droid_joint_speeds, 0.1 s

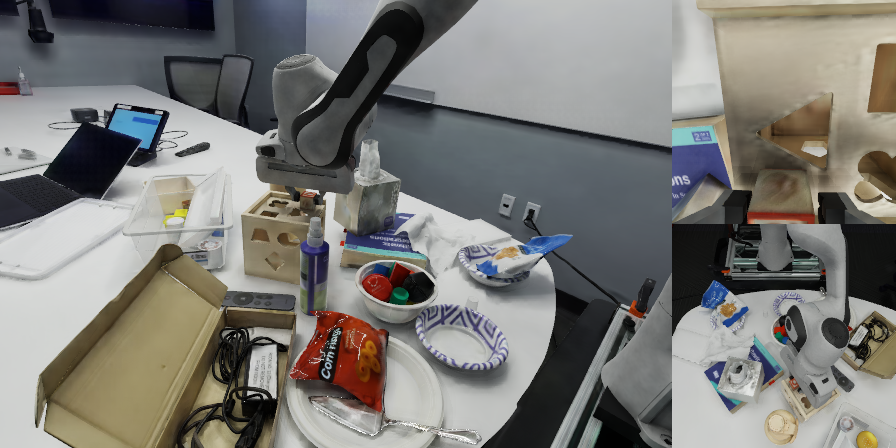R joints 25 34 -16 -111 -14 148 -53, 638 86 155, 15 -25 -96, 85 53 0, 37. Camera 81 568 459, 62 -64 -44, -70 -71 6

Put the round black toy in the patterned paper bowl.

[0.00, -0.01, 0.00, -0.01, 0.00, 0.00, 0.00, 0.50]
